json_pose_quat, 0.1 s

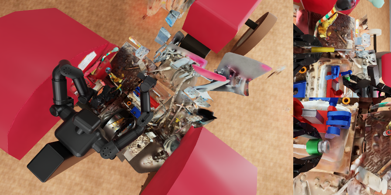R 586 -104 145, 0 -1 -100, 100 8 0, 48. L 361 89 258, 68 1 -73, 1 -100 0, 16. Camera 324 -289 1586, 12 10 -99, 66 -76 0
{"right": {"position": [0.586, -0.104, 0.145], "rotation": [0.004, 0.677, 0.736, -0.005], "gripper": 0.048}, "left": {"position": [0.361, 0.089, 0.258], "rotation": [0.002, -0.931, -0.003, -0.365], "gripper": 0.016}}

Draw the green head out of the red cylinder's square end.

{"right": {"position": [0.587, -0.105, 0.142], "rotation": [0.004, 0.678, 0.735, -0.005], "gripper": 0.036}, "left": {"position": [0.361, 0.089, 0.259], "gripper": 0.000}}
